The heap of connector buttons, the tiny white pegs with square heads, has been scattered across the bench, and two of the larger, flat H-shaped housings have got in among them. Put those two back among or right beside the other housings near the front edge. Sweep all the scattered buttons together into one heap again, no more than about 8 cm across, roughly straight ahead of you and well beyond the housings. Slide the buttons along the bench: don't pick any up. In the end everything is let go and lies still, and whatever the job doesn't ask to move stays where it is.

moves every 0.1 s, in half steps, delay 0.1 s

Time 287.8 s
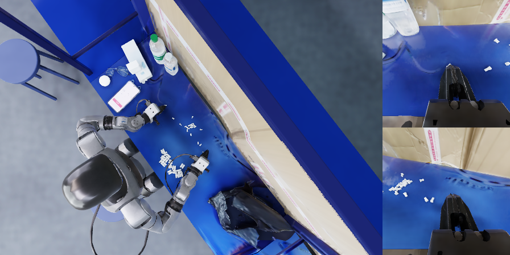C587 R523744235550541576583501444000e473713163 L471751291569549554560504420000e392715266

L510472514504496488500
L512472514504496488500
L512472512504496486500
L510476512504498488500
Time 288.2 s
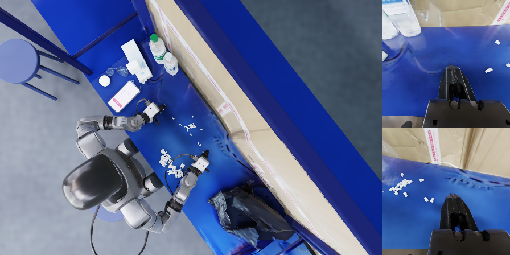C587 R523744235550541576583501444000e473713163 L471750291569548555561504421000e392715266

L507482509503498492500
L505490505
L504494503
hold
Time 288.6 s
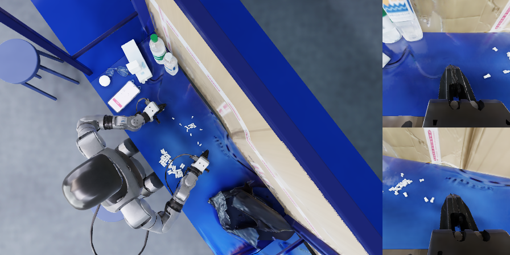C587 R523744235550541576583501444000e473713163 L472748293570545556562503421000e393715266

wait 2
R503512496500496500500
R505522493500494500500
R508528489500490500500
R503524492498492498500
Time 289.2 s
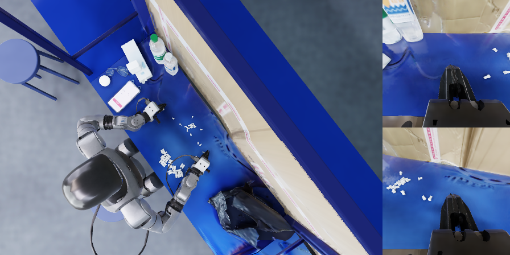C587 R524746235549541577584502446000e473713163 L472748293570544556562503421000e393715266

R498522498498494500500
R496520501
R486514512500500500500 L490504502500512500500
R477510519498504500500 L481506503500524500500
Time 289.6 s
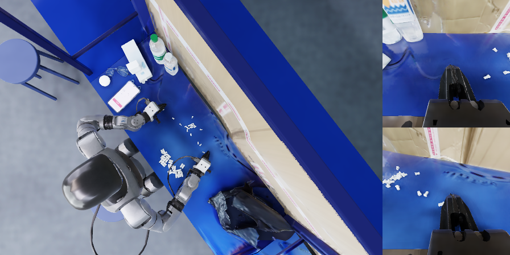C587 R524749234547541578585502448000e473713164 L472747293570544556561503421000e392715266

R473510520498504502500 L475510504500528502500
R468510521498504502500 L485516504498518500500
R470510522498504502500 L493522503498506500500
R466508523496504501500 L495530503
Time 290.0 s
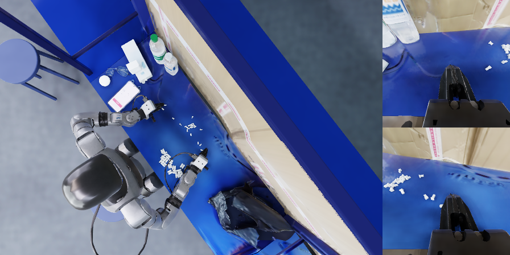C587 R521749238550540577583502444000e472715166 L469749293577544546550503414000e388711268

R473508516 L494526501
R471510518496502501500 L496520499
R472508522 L496518497
R467508527498502502500 L496522497
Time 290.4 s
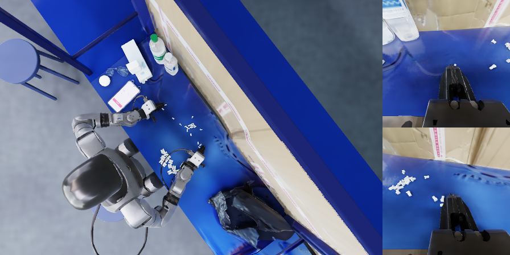C587 R518749241553540575581502441000e470716168 L470751294578542547551502414000e389712267

R473508520 L495522495497502506500
R470508522498500502500 L500522486497500508500
R470508524496502501500 L506520477497500508500
R465508529 L511520469497500508500
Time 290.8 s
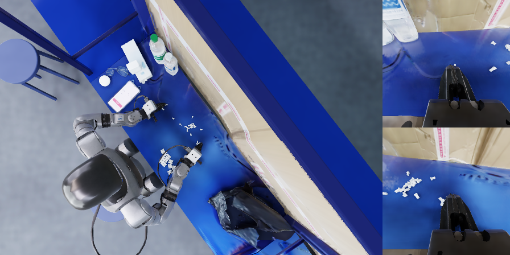C587 R515749244555540573579502439000e468718170 L471751293578540548551502414000e390713266

R470508524496500501500 L507520471497502508500
R470508524e481512519 L509522469497500510500
R470508526498500502500 L511522467497500510500
R470508526 L514522464497500510500
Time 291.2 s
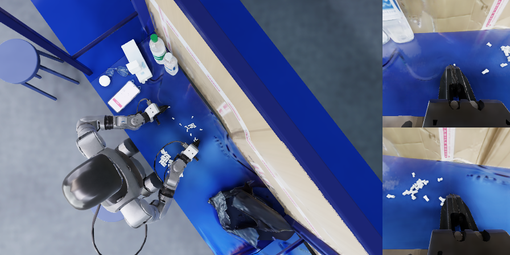C587 R512749249557540572578502437000e466720174 L474751290577540549553502415000e393715265

R473508520496502499500 L509520467497502508500
R477506517e497504510 L502522474497504508500e504510484
R480508511e508500503 L495522481497504510500e500506488
R477506517 L499520478497502510500
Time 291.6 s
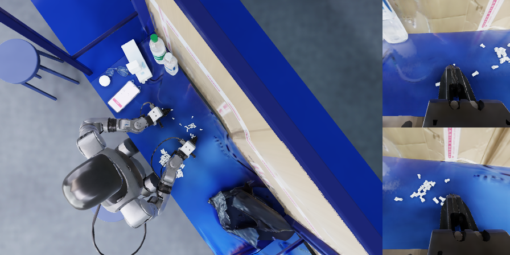C587 R510749251559540570576501436000e464721177 L477751287577540549553502415000e395718264

R478506515e505500507 L499520482497502510500e503506492
R473506520499500504500 L504520474497502508500
R475506518e502502510 L501522478497502508500e505506495
R472506522 L506520475497502508500
